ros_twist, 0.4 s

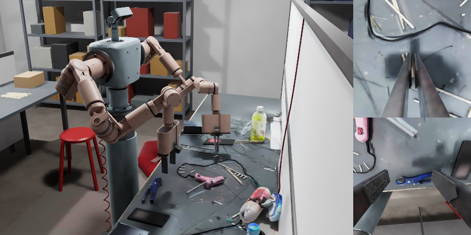R 432 -362 125, 0 0 -100, -1 -100 0, 81. L 547 29 48, 16 -39 -91, -93 -36 -1, 3. Camera 950 -1675 861, -32 88 -34, 94 34 0

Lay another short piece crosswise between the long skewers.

right_twist: {linear: {x: 0.000, y: 0.000, z: 0.000}, angular: {x: 0.00, y: 0.00, z: 0.00}}
right_gripper: {position: 0.082}
left_twist: {linear: {x: -0.235, y: 0.083, z: -0.004}, angular: {x: 0.00, y: 0.01, z: -0.59}}
left_gripper: {position: 0.000}
